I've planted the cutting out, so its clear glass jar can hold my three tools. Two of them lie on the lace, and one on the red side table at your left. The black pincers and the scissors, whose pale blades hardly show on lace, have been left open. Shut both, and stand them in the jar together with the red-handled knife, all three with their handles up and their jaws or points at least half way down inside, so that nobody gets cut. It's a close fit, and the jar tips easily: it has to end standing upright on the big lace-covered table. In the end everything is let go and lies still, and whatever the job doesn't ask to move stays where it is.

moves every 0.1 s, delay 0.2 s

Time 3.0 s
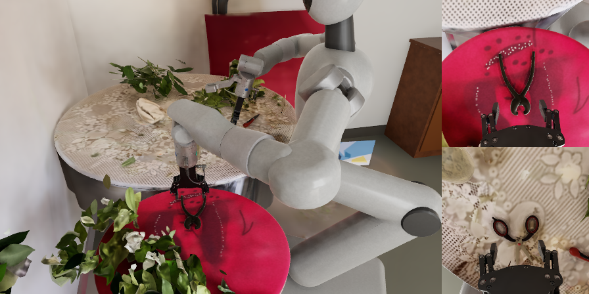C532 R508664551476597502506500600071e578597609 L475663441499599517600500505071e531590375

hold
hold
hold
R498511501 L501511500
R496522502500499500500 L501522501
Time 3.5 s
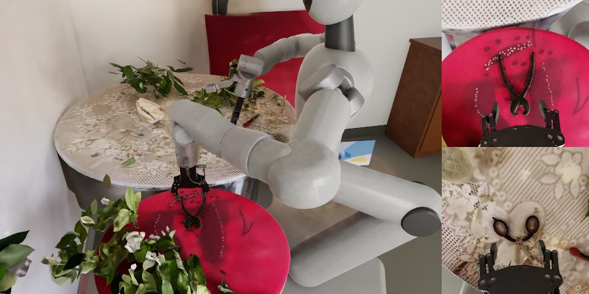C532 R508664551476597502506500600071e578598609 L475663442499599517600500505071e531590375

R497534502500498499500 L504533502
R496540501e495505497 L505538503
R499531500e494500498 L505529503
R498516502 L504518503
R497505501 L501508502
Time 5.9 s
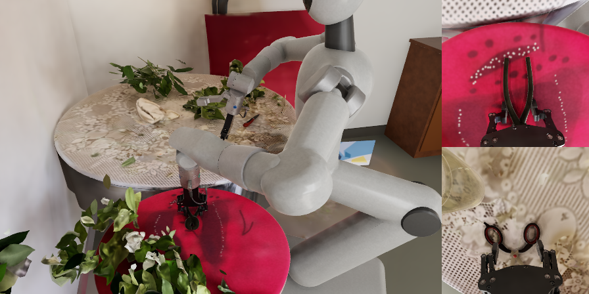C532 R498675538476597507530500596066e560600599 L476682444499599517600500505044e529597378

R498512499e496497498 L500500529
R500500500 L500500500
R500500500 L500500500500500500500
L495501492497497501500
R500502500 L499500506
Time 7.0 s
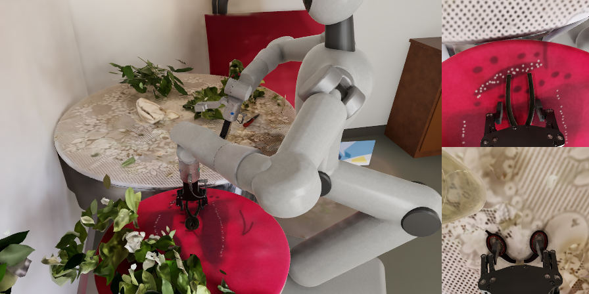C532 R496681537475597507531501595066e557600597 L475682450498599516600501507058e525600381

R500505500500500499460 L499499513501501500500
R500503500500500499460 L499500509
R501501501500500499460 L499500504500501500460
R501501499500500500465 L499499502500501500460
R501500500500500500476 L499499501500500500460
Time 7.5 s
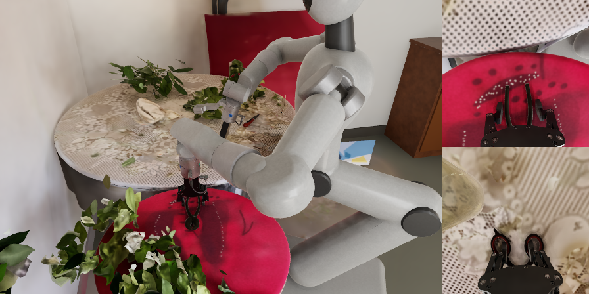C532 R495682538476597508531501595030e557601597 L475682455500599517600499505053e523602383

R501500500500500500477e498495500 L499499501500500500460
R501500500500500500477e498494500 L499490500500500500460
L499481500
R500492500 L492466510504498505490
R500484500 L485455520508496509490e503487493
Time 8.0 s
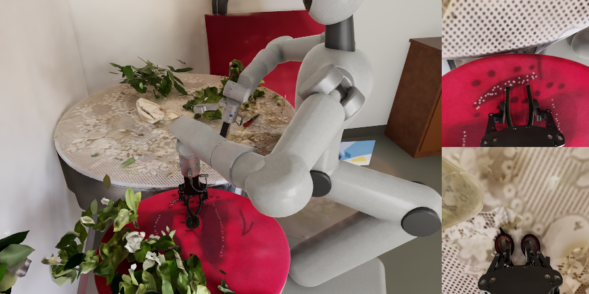C532 R495683538476597507531501595024e557599597 L476680456501599517600498504048e523602383

R499469504498498503490 L475456536516493516490e507496494
R501461509497496505490 L466462548522491521490
R505466519494492510490 L467472550524491522490
R509474525491489513490 L466477551526491522490
R515482533490489513490 L476486537520493516490
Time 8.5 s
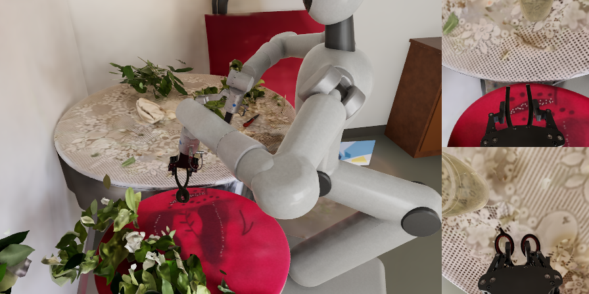C532 R497672539472596502525506597024e563595602 L463661472473588540596522518048e526602382

R516484534490489514490 L486493523514496510490
R517488533490490513490 L493496511507498505490
R517489531491490512490 L498498503
R509488529493489514490 L499498501
R502487527495489516490 L499498501
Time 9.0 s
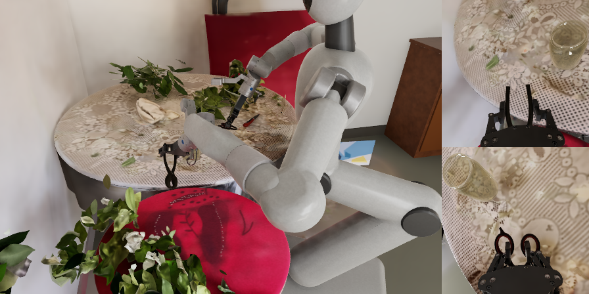C532 R504662552450582472494528596024e599587614 L454656486451566556587535534048e530611383

R491485526498488521490 L499498500
R483483526499487524490 L499498500
R487488520499490518490 L499498500
R491493515500493513490
R495497506500496507490
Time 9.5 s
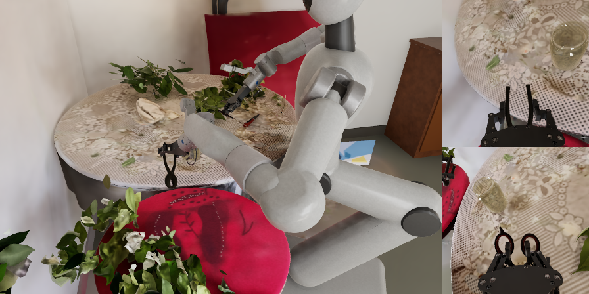C532 R500654562434560456463525590025e615583614 L454655486451566557587535534048e530611383

R499500502
R500499498
R500498498
R500498498
R500498499
R499498499
hold
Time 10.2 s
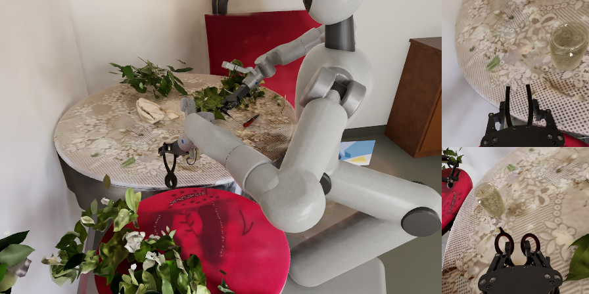C532 R498653565431555453457522588025e616583614 L454655486451566557587535535048e530611383

hold
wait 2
L499492504504498503490
L499484509508496506490
L503470519516492512490
L504458528522488517490
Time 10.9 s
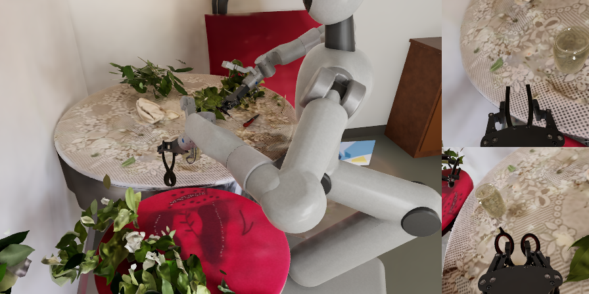C532 R498653565431555453457522588025e616583614 L453652487447562558585537538048e531613384

L517458537528487515490
L526460542532487513490
L537466546534488510490
L543470548535489507490e538558558
L539476547532491505490e536549564
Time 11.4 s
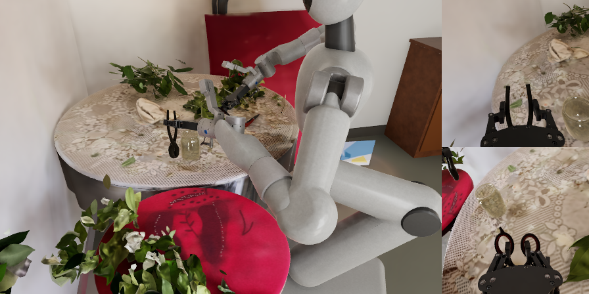C532 R498653565431555453457522588025e616583614 L459628504418508557557530577048e543632396

L532481544529491505490
L514495534519494503490
L499508527510498501490
L490517514504499501490
L492524509
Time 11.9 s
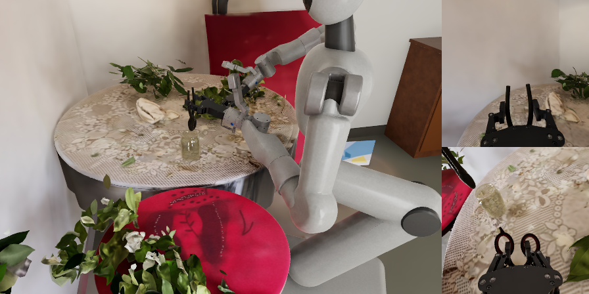C532 R498653565431555453457522588025e616583614 L470621522412480543544500590048e554649419

L497530505
L500531503
L501532503499500499490
L500533503499500497490e509502505
L499529504499501496490e509503506
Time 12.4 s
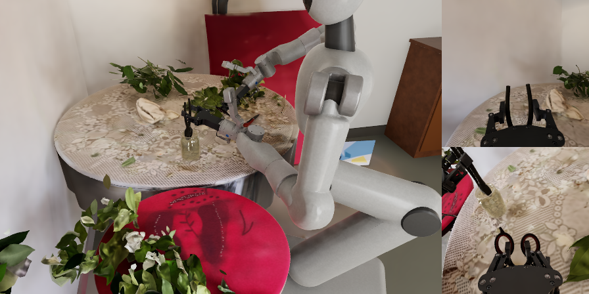C532 R498653565431555453457522588025e616583614 L466634524412479542543499590048e554650423

L498528504498501495490
L498522503499500497490
L498517503
L499510503
L500505503
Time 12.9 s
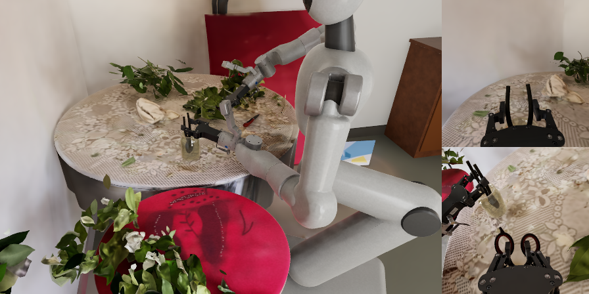C532 R498653565431555453457522588025e616583614 L465649525410486542543498590048e556651426

L501500503
L501499503
L502499503
L502499503
L502499502
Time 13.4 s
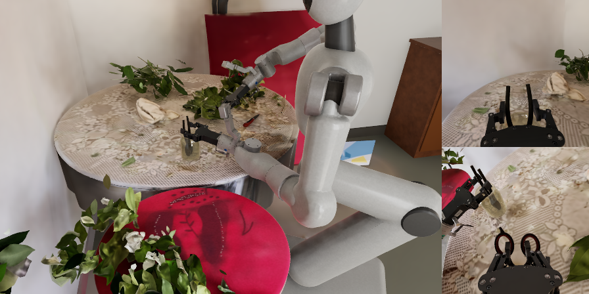C532 R498653565431555453457522588025e616583614 L464651525410486542543498590048e556651426

L502499502
L501499502
L501499502
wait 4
L500500500500500499515
L500500500500500499515
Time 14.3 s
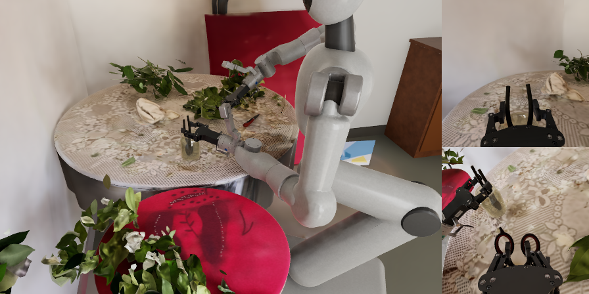C532 R498653565431555453457522588025e615583614 L465651526411485542543498590048e556651427

R494496496503500505490 L500501500500500500513
R487491491506499510490 L500504499
R481483478508500518490 L504503497
R475477470510503524490 L508502495
R482476461504508522490 L521502487
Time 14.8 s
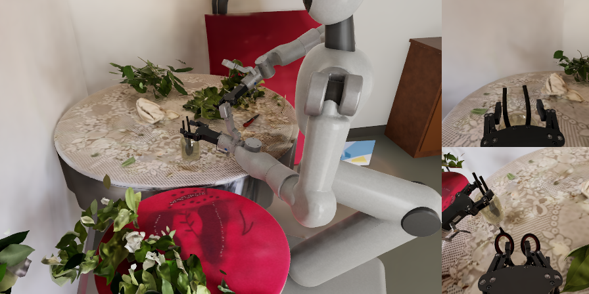C532 R493649563424549457456510589025e613584614 L465650526411485542543498590062e557651426

R488476457498511519490 L531501480499501499500
R493479456496513517490 L533504466497502498509
R494479456494514516490 L530505453495503498509
R495479454494513516490e454550485 L523508443493504498506
R494477454494513517490e451559474 L517509439493504497500e515462437
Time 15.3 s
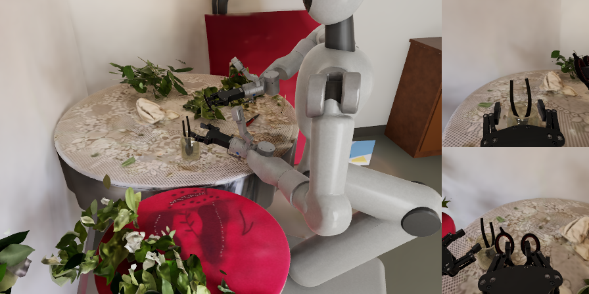C532 R483633546402513482481491598024e597597611 L478650513412487545545500589069e563646410

R493479455494515517490 L512510439492501498500e514460446
R492479455495515516490 L509511441491498498500
R490483461495511514490e470557448 L506509457492498498500
R489487469496509511490e486550450 L504506472494498499500
R486506488497507505490 L502504486498498499500
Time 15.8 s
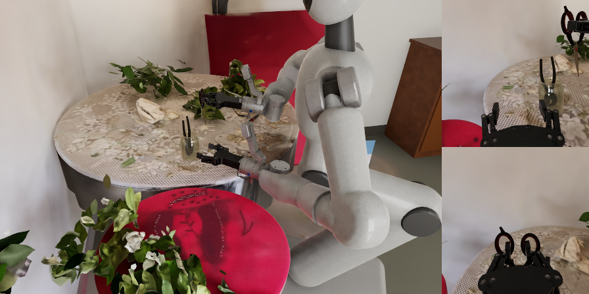C532 R479621529402482506507495600024e576619598 L483653486412495547547509588070e568631387

R481514496498504502490 L501502495
R484523503e511520482
R490528502e520523483
R497540504
R499538502
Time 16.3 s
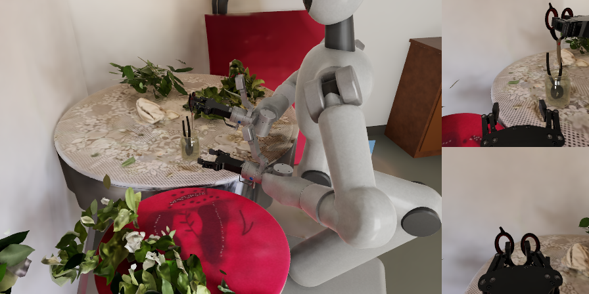C532 R471624524405474515516499599024e574634583 L484654481411497546545511588070e569626383

R497535500498500495490e520516485
R496534500497499491490e523517485
R496531504497501490490
R495526504498501491490
R495513502499500495490
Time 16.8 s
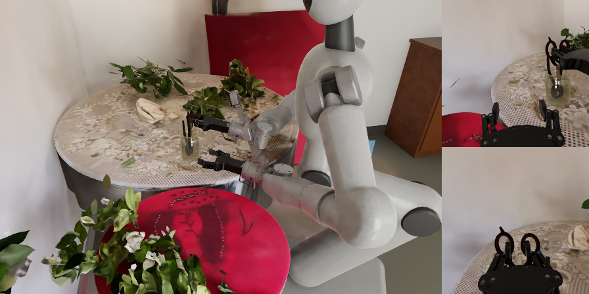C532 R469641524403482515516501599024e582641577 L484654481411498546545511588070e569626383

R498507502e508506493
R499503501e508506493
R501505501
hold
hold
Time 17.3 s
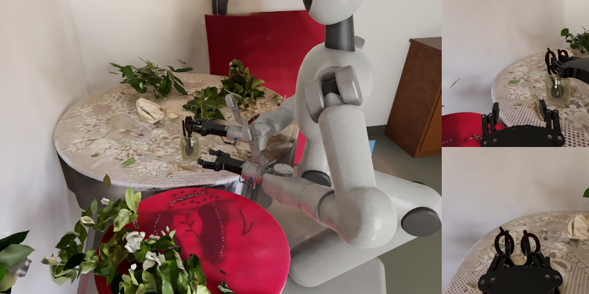C532 R468647525402489516516502599024e584643575 L484654481411498546545511588070e569626383

hold
R500500500500500500514
R500501500500500500508
R500504500500500500505
R500507500
R506506499e510505494
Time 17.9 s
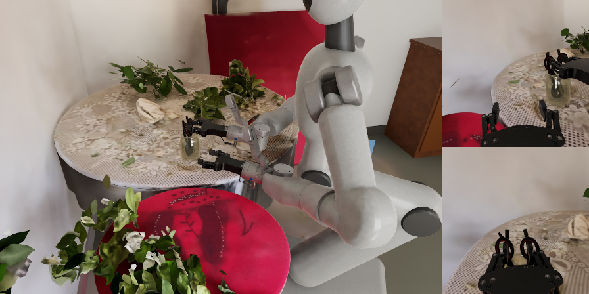C532 R467647525402489516516502599032e585643574 L484654481411498546545511588070e569626383

R512503498e514506495
R526503499500499497500
R537502500502498496500
R537508510507492489515
R532514520511486482515e538469550
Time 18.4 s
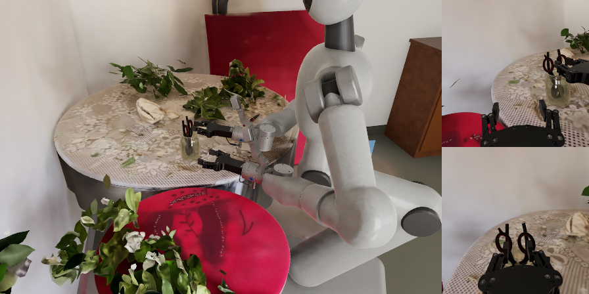C532 R474648525402490515515501599031e591643577 L484654481411498546545511588070e569626383

R526516535515483478510e536451560
R523519541517481475500
R520516546519480475500
R519514549520479475500
R519513549519480476500
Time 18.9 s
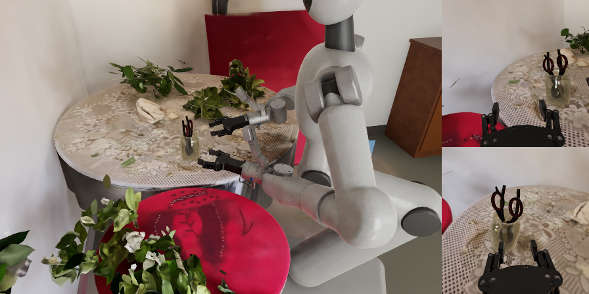C532 R489658535405528486480480596045e606623600 L484654481411498546545511588070e569626383

R517511550519482477500
R523507553516485477500
R527501557514489477500
R534498560512492477500
R537495560511494477500
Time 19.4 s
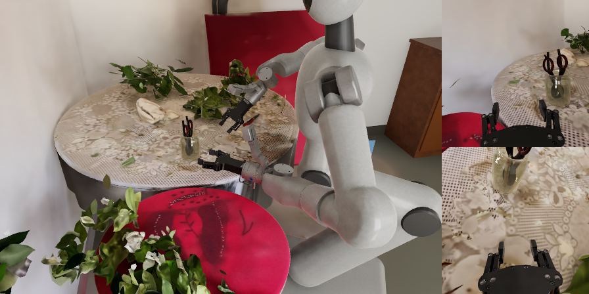C532 R503667557438573471436475573045e612596613 L484654481411498546545511588070e569626383

R538496560511495477500
R537496556510495478500
R530503546508496482500
R524509536506497485500
R513512518503498491500
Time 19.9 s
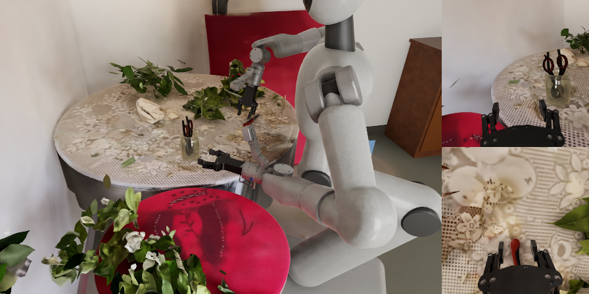C532 R524668585479596482420494560045e614587614 L484654481411498546545511588070e569626383

R503512506501499497500
R501507500
R501503500
hold
hold
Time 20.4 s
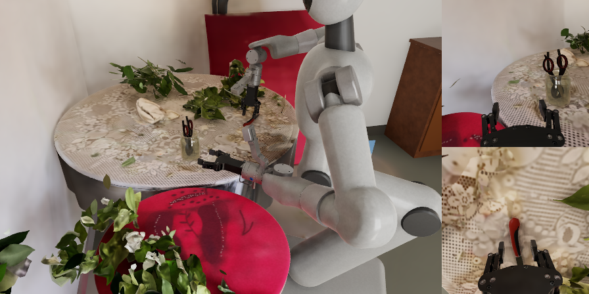C532 R529673592491599486419500558045e612589614 L484654481411498546545511588070e569626383

R502509500500498500500
R503517500500496500500
R503521498499496499500
R502521497
R501515498
R501510498
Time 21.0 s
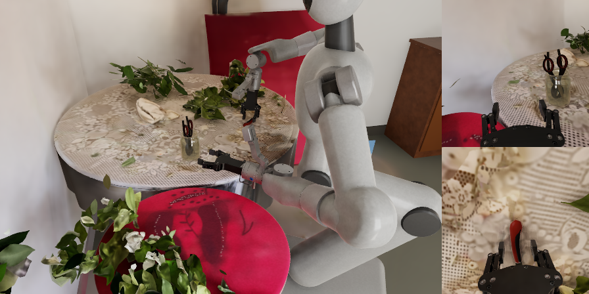C532 R529679592491599486416500554045e611590614 L484654481411498546545511588070e569626383

R500505499500499500460
R500503499500499500460
R501502500500500500467
R501501500500500500480
R501492500500500500480
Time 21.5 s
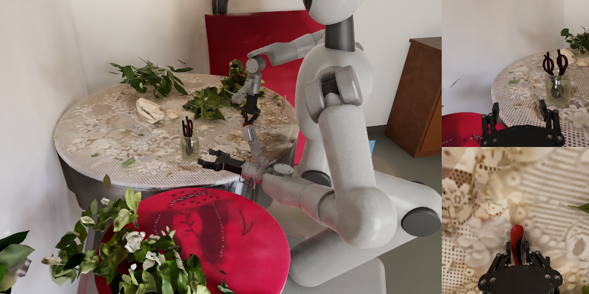C532 R529682592491599485416501554021e611591614 L484654481411498546545511588070e569626383

R501483500500500500480
R489467494498501506490
R479457488496501513490
R463460477493502524490
R452466467490503532490
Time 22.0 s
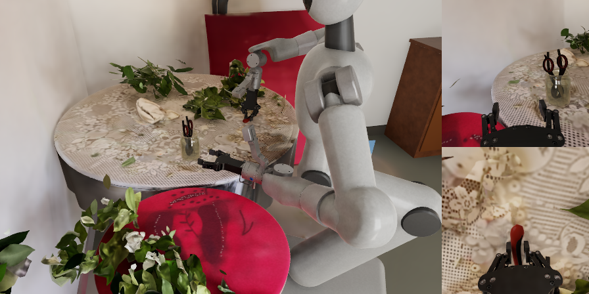C532 R527674589486597482416498554021e613589614 L484654481411498546545511588070e569626383

R452473460488504534490
R452475457486505535490
R457479454484507533490
R461482453483509530490
R473489461486506521490
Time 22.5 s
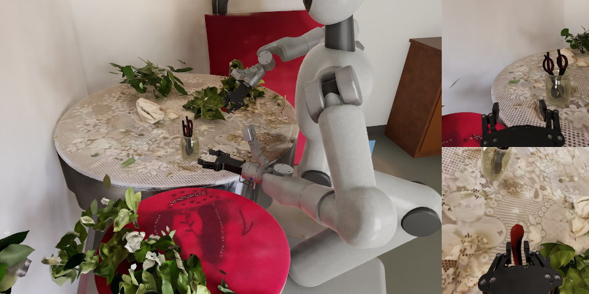C532 R500655571431565468434462565021e618585613 L484654481411498546545511588070e569626383

R484494471490503514490
R492498487495502507490
R499502494
hold
hold
